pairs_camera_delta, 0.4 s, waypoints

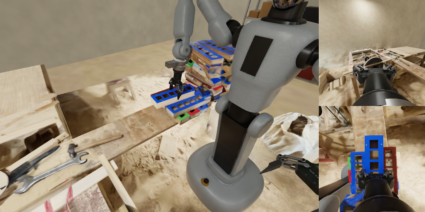R 98 -66 1025, -8 81 58, -49 -54 68, 83. L 274 206 367, -94 35 -2, -24 -59 77, 102. Camera 1470, 0 -79 -61

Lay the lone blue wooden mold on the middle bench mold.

R: position x=-1 y=+0 z=+0 rotation rx=+0.0 ry=+0.0 rz=+0.1 grip=+19
